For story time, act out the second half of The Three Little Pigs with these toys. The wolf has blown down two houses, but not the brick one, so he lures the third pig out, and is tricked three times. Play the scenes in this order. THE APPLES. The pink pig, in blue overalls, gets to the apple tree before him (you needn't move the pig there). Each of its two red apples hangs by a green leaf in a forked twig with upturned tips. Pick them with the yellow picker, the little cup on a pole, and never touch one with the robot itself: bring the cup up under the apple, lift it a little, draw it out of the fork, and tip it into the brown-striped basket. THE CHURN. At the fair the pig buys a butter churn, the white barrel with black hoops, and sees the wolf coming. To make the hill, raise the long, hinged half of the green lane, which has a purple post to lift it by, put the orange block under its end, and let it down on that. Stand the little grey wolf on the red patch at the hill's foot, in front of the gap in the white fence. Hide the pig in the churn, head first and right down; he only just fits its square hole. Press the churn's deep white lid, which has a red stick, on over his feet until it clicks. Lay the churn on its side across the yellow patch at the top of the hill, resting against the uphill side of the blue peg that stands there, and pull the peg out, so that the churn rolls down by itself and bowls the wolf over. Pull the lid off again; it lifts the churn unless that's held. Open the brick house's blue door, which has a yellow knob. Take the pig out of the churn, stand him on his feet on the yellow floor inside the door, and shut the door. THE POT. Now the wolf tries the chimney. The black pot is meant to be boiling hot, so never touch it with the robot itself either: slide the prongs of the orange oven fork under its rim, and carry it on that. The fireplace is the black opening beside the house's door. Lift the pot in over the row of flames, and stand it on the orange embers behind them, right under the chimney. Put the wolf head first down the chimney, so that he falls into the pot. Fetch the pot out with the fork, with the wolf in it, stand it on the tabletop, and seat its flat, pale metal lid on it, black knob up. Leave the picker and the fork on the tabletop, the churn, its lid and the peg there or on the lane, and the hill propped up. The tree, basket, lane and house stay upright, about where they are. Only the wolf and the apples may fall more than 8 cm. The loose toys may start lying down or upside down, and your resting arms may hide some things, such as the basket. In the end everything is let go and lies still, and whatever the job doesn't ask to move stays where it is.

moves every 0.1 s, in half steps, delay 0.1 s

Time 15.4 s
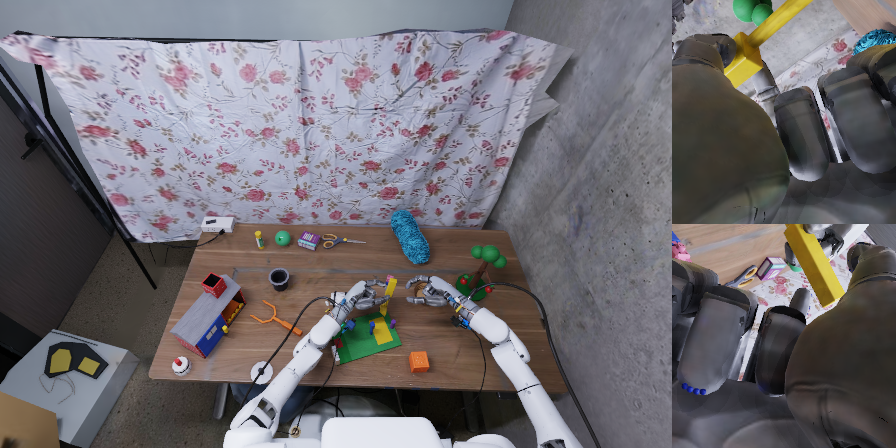C549 R562752395413550499490480403038e630732270 L548765403599502490510520598014e448753298

R500506500
hold
L502494501
L502494501
L502494501
L502496501
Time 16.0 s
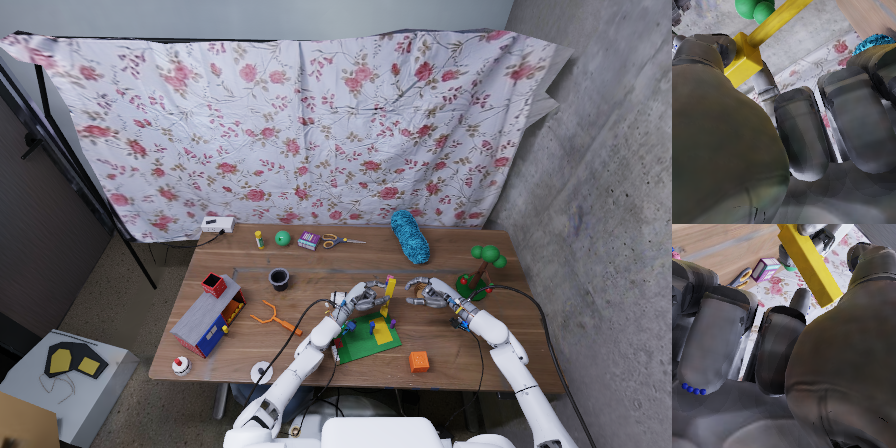C549 R562753394412547498490478403038e628733270 L548766403599499490510522597014e450753298

hold
hold
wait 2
R485504522
R472508542
R478504531
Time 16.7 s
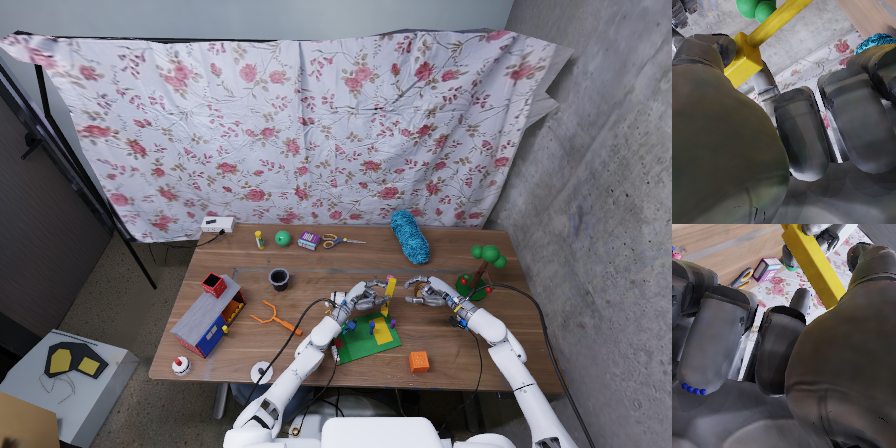C549 R560754398412547498490477403038e627734273 L548765403599499490510521597014e450753298

R478502528500502500500
R475508531
R471508528
R483504515
R485504509
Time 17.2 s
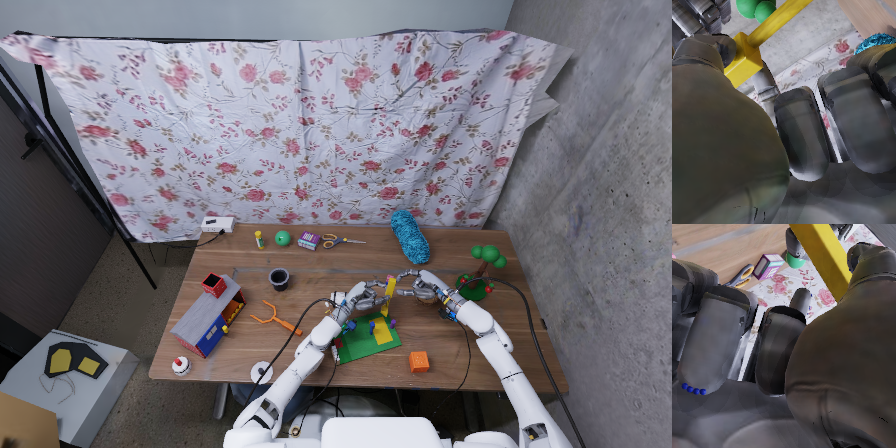C549 R555755404412547499489477403038e625737279 L548765403599499490510521597014e450753298

R483508505
R480510502
R488506503
R489504501
R489506501
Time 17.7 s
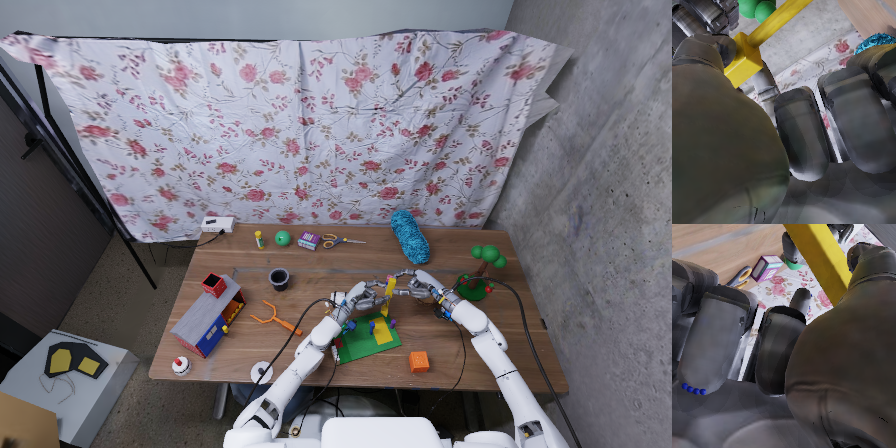C549 R552757405412547499489477403038e623738280 L548765403599499490510521597014e450753298

R486508499
R483506499
R486504499
R491502498500500500460
R497500500500500500460
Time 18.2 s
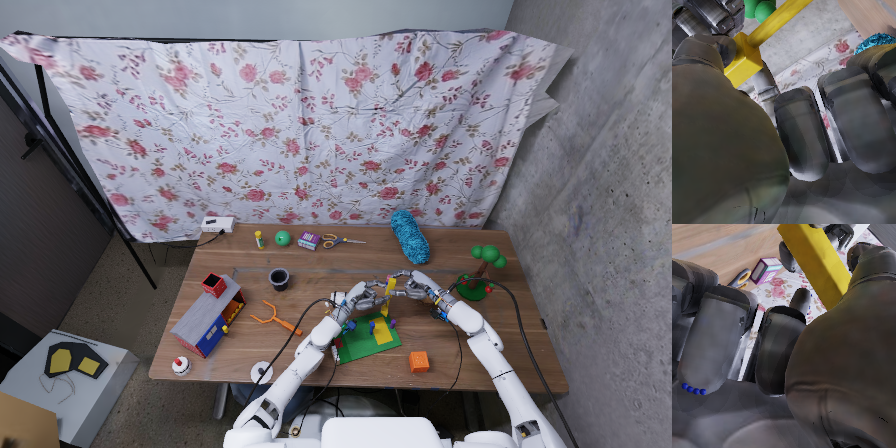C549 R549758405412547499489477403026e622739281 L548766403599499490510522597014e450753298

R499502502501502498488
R499502502501502498488
R500502500500500500488
hold
hold
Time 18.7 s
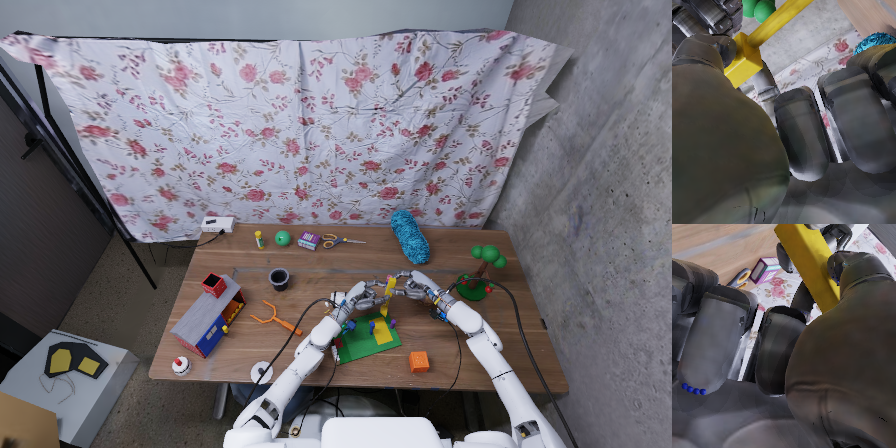C549 R549758405412547499489477403015e622739281 L548766403599499490510522597014e450753298

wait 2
R499496502 L501498498500500500530
R499494502 L501498498500500500530
R499494502 L500500497500500500520
R497490500 L496508502
R497492500 L496508502
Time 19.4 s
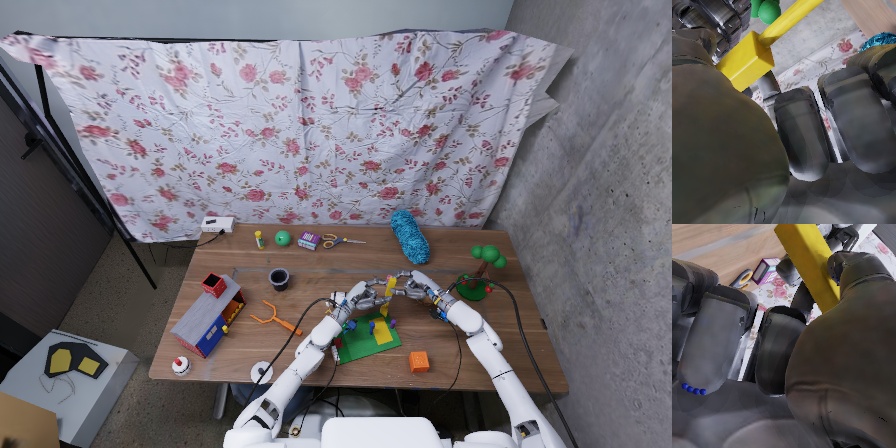C549 R549758405412547499489477403015e623738281 L548764403599498489511521597038e450753298

R497492500 L496506502
R509496502506496487490 L497504500
R521500506507492472490
R527498511507490465490
R524496511507490465490
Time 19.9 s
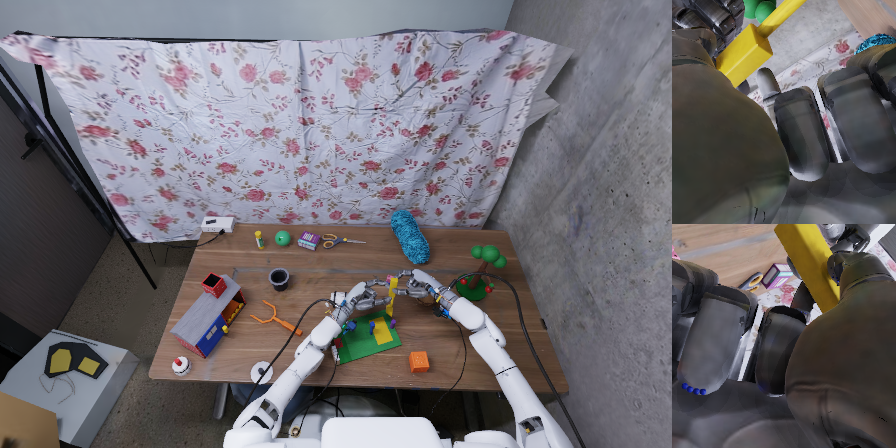C549 R552760406419558497489481403015e625735283 L548765403599499490510522597038e450753298

R523498510507490465490
R524502509506490464490
R525504510504490465490
R524506511506490467490
R524510511507490465490
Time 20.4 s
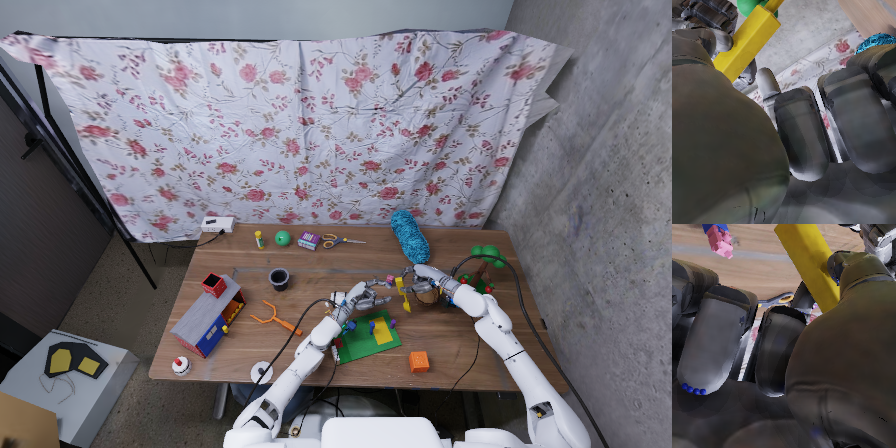C549 R560762408442581495492488401015e630727289 L548765403599499490510522597038e450753298

R524514509506490464490
R522516507506490464490
R523516510506490467490
R521518509506488467490
R521520509504488465490
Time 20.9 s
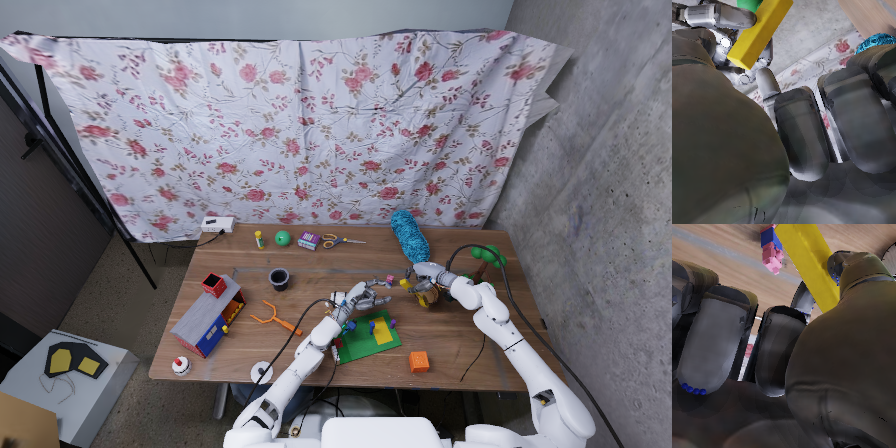C549 R568768411475597496499496400015e631721295 L548765403599499490510522597038e450753298

R522522507504490465490
R523522510506490467490
R521524509504490465490
R521528506504490465490
R518530506506488467490
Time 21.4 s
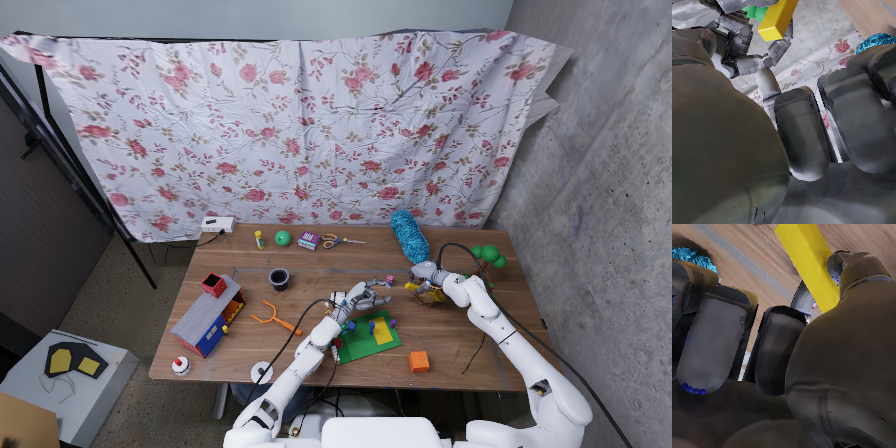C549 R575775414507600500505499400015e631719300 L548765403599499490510522597038e450753298

R518534506504488465490
R518538506504490465490
R518540506503490467490
R518544504503488467490
R521546506504488465490
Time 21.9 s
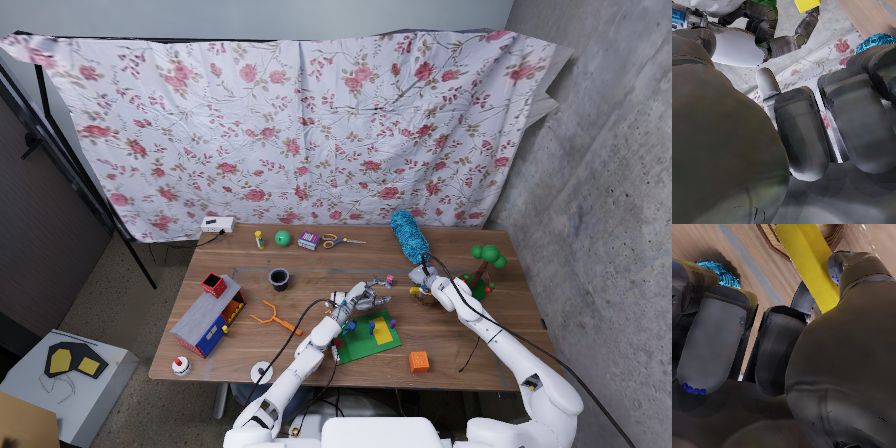C549 R581783416535593506514501401015e628719304 L548765403599499490510522597038e450753298

R525542507502492471490
R525536507500494477490
R527524508502494481490
R522512507502496491490
R521504509
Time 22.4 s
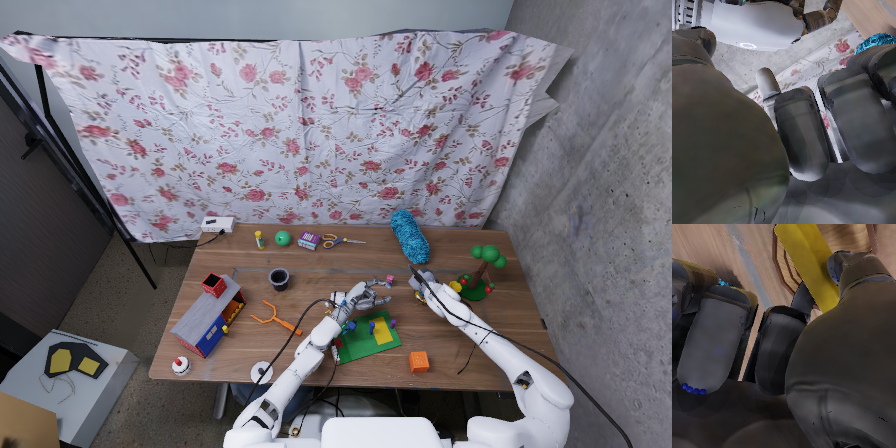C549 R588792418554583512520500402015e626721306 L548765403599499490510522597038e450753298

R524498509
R519496508
R517496508
R517496508
R517496508
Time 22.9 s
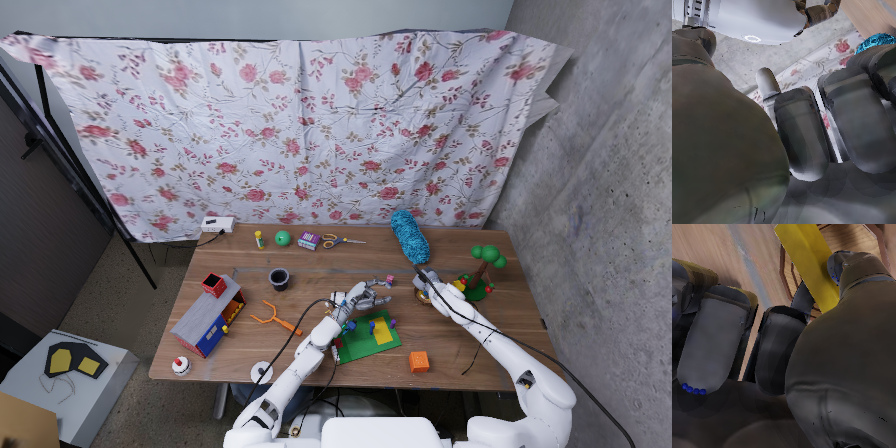C549 R592792419555583511520500402015e627720306 L548765403599499490510522597038e450753298

R514494508
R509494505
R505494504
R500496503
R500496503
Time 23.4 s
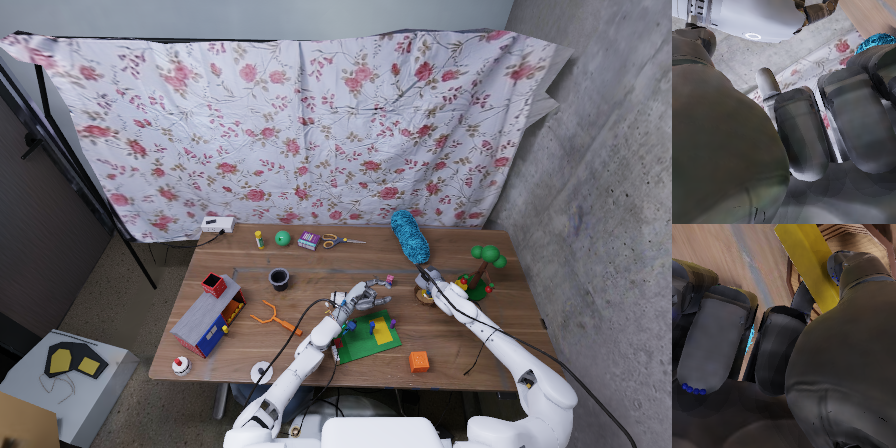C549 R595792420555583511520500402015e627719306 L548765403599499490510522597038e450753298

R499496502
R499496502
R499496502
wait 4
R503488500496502502490
R507476501495502503490
R511466506
R509468505
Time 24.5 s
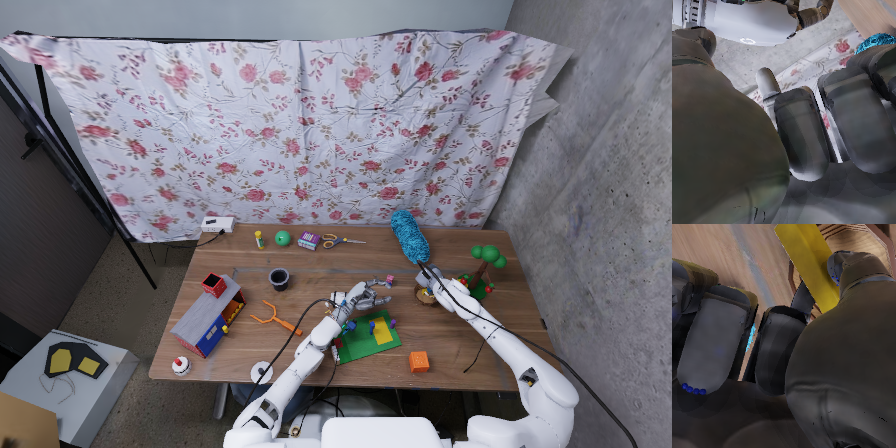C549 R595788420553584509519498402015e628718306 L548765403599499490510522597038e450753298

R502470501
R500470500
R496474499
R489478494
R479488488
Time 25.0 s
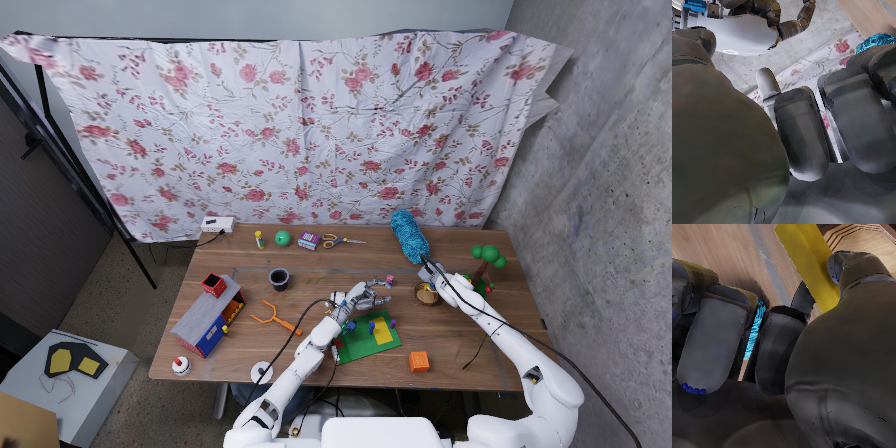C549 R595782420553584509520498402015e629716307 L548765403599499490510522597038e450753298

R473494486
R460504486499504502490
R447506486500508503490
R442512513499520507490
R442520535500530510490
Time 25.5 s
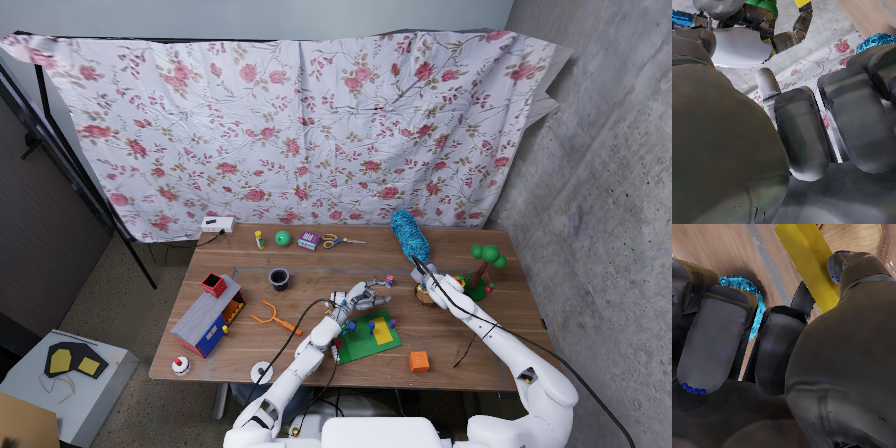C549 R586781418553585507514499401015e626719308 L548765403599499490510522597038e450753298

R461514530501520508490
R460512532501520508490
R458514543501532508490
R460512532499522507490
R461512530499520507490
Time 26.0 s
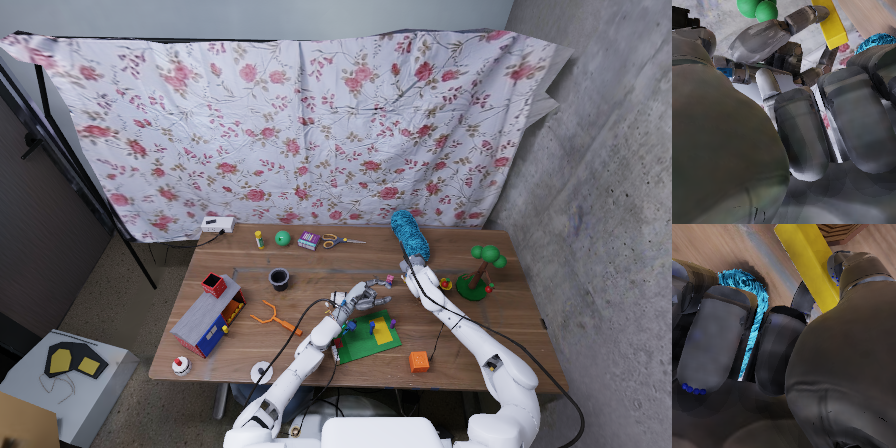C549 R574784428546589495490500401015e609727320 L548765403599499490510522597038e450753298

R461512543501530508490
R462510532501522506490
R462512532501522506490
R458514543501532508490e412482547
R462510532499520507490e435480538
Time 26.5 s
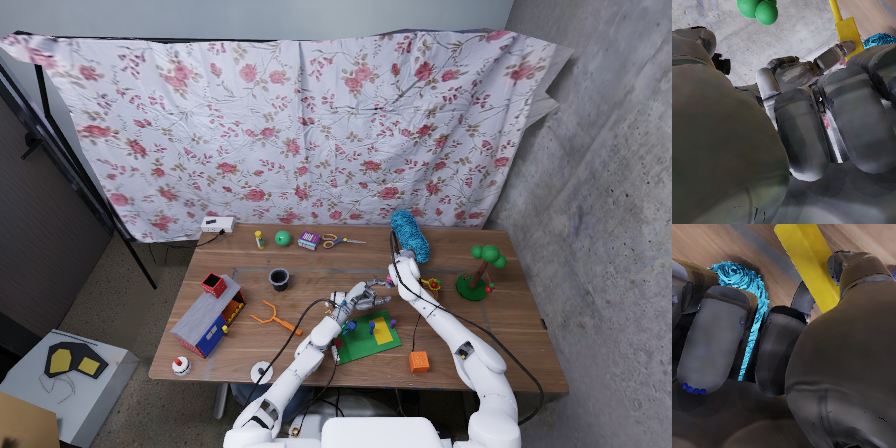C549 R566787437536592486465499406015e593727328 L548765403599499490510522597038e450753298

R471500531504518508490
R473500537506528515490
R480488522510520526490
R503472502515508532490
R527470491518504535490
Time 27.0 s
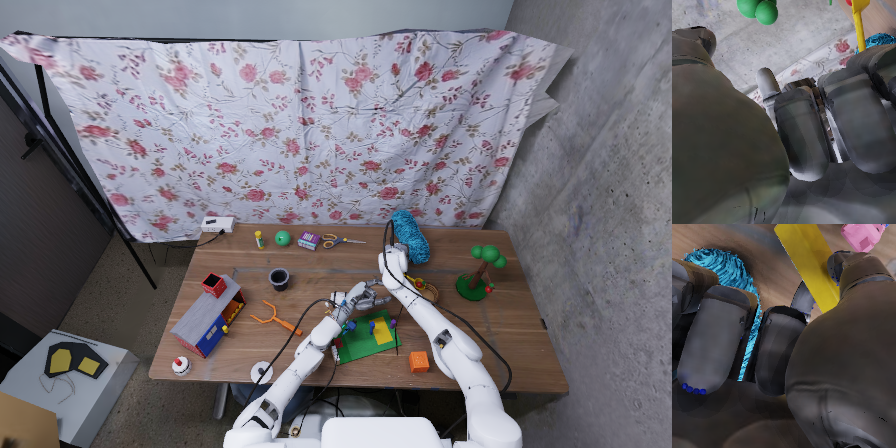C549 R560785444521597487453499411015e583726332 L548765403599499490510522597038e450753298

R525472484518502535490
R524472483518502532490
R526472483518502532490
R526472483518500535490
R528472484518502535490
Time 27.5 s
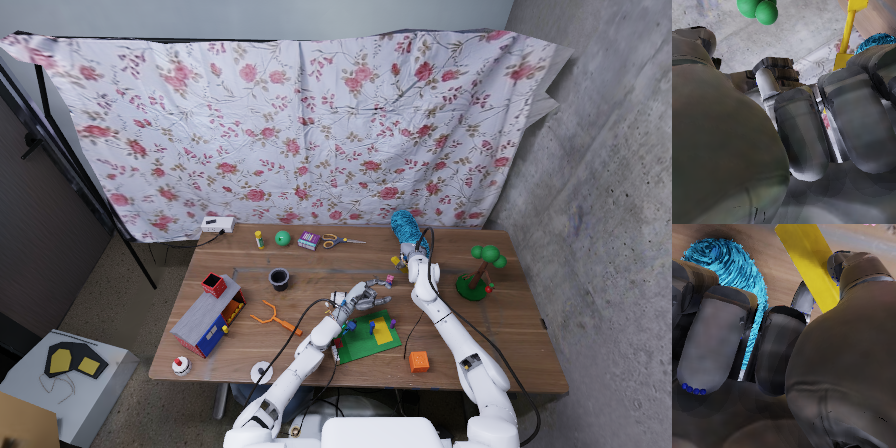C549 R565775441487599506454499411015e600736317 L548765403599499490510522597038e450753298

R535478482518502532490
R537484478518502532490
R548494474517502534490
R552498472517502534490
R557502473515504532490
